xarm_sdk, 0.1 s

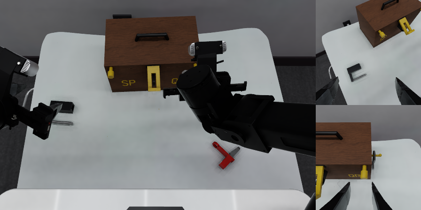R 327 -107 158, 82 1 -57, 1 -100 0, 31. L 253 221 221, 60 -37 -71, -52 -86 0, 87. Camera 5 2 691, 43 -2 -90, -5 -100 0
right.set_servo_cartesian([327.1, -107.2, 157.7, 179.8, -55.6, 0.9])
right.set_gripper_position(299)
left.set_servo_cartesian([253.3, 221.5, 220.6, 179.7, -45.0, -30.9])
left.set_gripper_position(844)

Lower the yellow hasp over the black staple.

right.set_servo_cartesian([326.0, -110.4, 157.1, 179.2, -55.7, 0.6])
right.set_gripper_position(305)
left.set_servo_cartesian([253.2, 221.2, 220.7, 179.5, -45.0, -30.8])
left.set_gripper_position(850)
